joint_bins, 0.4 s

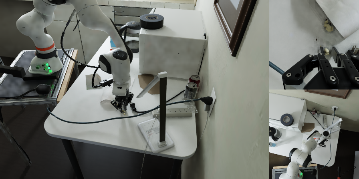R joints -22 42 -20 -105 20 145 3, 485 -419 15, 0 0 -100, 84 55 0, 26. Camera 497 -1176 795, 5 76 -64, 100 -7 0

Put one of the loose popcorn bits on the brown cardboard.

128 127 127 129 128 125 129 0
